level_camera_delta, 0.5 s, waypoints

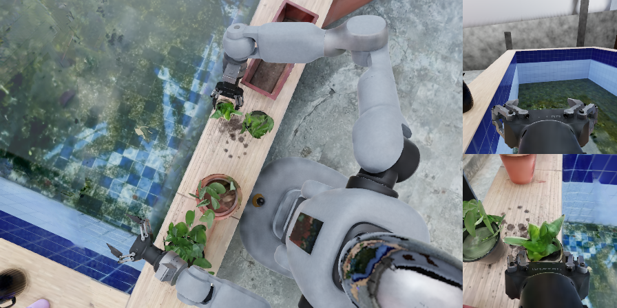R -26 1344 243, -18 82 -55, -95 0 31, 67. L -347 1167 -143, -83 26 49, 51 1 86, 102. Camera 1370, 0 100 7, 100 0 0

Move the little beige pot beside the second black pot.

R502503499500501500486 L500500500500500500496
